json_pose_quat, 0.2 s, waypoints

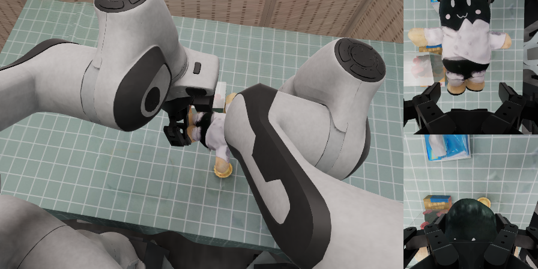R 307 -60 196, 6 21 -98, -100 -2 -7, 69. L 300 93 233, -1 -21 -98, -100 0 1, 85. Camera 28 23 827, 38 6 -92, 16 -99 0
{"right": {"position": [0.307, -0.060, 0.196], "rotation": [0.097, -0.713, 0.692, 0.051], "gripper": 0.069}, "left": {"position": [0.300, 0.093, 0.233], "rotation": [0.077, 0.703, -0.703, 0.072], "gripper": 0.085}}

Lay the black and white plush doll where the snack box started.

{"right": {"position": [0.308, -0.059, 0.196], "rotation": [0.096, -0.716, 0.690, 0.050], "gripper": 0.029}, "left": {"position": [0.307, 0.087, 0.216], "rotation": [0.075, 0.703, -0.703, 0.075]}}
